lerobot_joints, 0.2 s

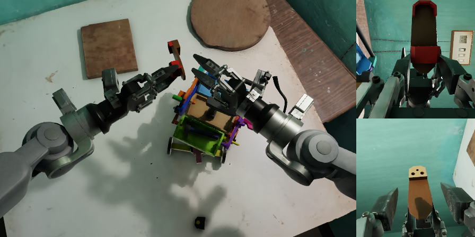R joints -9 47 -43 113 149 15 1, 526 123 301, 61 79 0, 0 0 -100, 60. L joints -41 -10 100 -109 -159 18 30, 505 170 302, 61 -79 1, -1 0 100, 36. Camera 183 140 922, 33 2 -94, 6 -100 0
{"right_j1.pos": -9.2, "right_j2.pos": 47.5, "right_j3.pos": -42.8, "right_j4.pos": 112.8, "right_j5.pos": 149.5, "right_j6.pos": 14.9, "right_j7.pos": 1.0, "right_grip.pos": 68, "left_j1.pos": -40.7, "left_j2.pos": -10.1, "left_j3.pos": 100.0, "left_j4.pos": -109.0, "left_j5.pos": -159.3, "left_j6.pos": 18.2, "left_j7.pos": 30.2, "left_grip.pos": 41}

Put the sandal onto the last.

{"right_j1.pos": -9.4, "right_j2.pos": 49.7, "right_j3.pos": -42.9, "right_j4.pos": 112.4, "right_j5.pos": 149.0, "right_j6.pos": 18.2, "right_j7.pos": 1.9, "right_grip.pos": 55, "left_j1.pos": -40.7, "left_j2.pos": -10.1, "left_j3.pos": 100.0, "left_j4.pos": -109.0, "left_j5.pos": -159.3, "left_j6.pos": 18.2, "left_j7.pos": 30.2, "left_grip.pos": 0}
